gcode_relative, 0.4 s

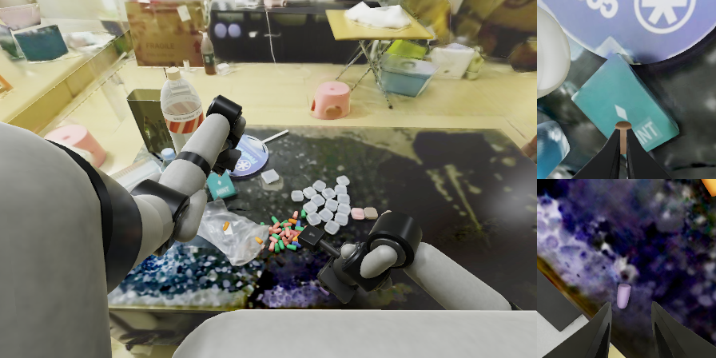R 305 -74 46, 17 19 -97, 76 -65 1, 31. L 617 198 68, 24 11 -96, -27 -95 -17, 4. Base. Camera 64 59 611, 70 0 -72, 0 -100 0

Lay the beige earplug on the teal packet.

T1 G91 G1 X0.0 Y0.0 Z0.0 A0.0 B0.0 C0.0 S31.6
T2 G91 G1 X4.5 Y-1.0 Z0.2 A-0.4 B-0.3 C0.9 S4.0
